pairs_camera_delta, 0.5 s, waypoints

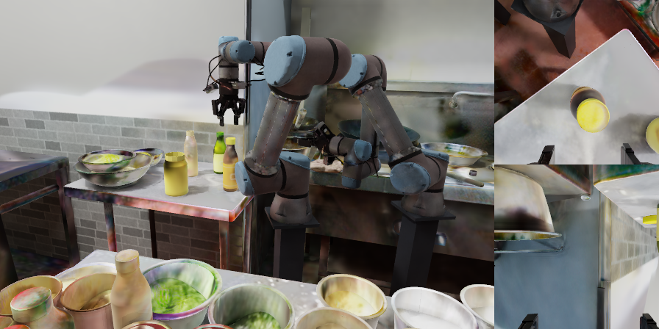R 235 -119 1490, -69 -22 69, -73 19 -66, 88. L -72 -162 1328, -2 96 29, -82 16 -56, 61. Camera 539, 1 -96 -29

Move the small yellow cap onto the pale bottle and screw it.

R: position x=+0 y=+0 z=+0 | L: position x=+8 y=+63 z=-11 rotation rx=+0.0 ry=-0.9 rz=-0.3 grip=+1
